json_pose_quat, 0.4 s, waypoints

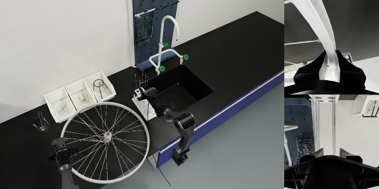R 465 -339 222, 100 -7 3, 7 100 -1, 41. L 377 304 133, 61 7 -79, 13 97 19, 14. Camera -236 142 1235, 51 -34 -79, -56 -83 0
{"right": {"position": [0.465, -0.339, 0.222], "rotation": [0.715, 0.019, 0.698, -0.029], "gripper": 0.041}, "left": {"position": [0.377, 0.304, 0.133], "rotation": [0.316, 0.091, 0.942, 0.069], "gripper": 0.014}}

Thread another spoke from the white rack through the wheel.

{"right": {"position": [0.484, -0.338, 0.218], "rotation": [0.711, 0.017, 0.703, -0.028], "gripper": 0.042}, "left": {"gripper": 0.009}}
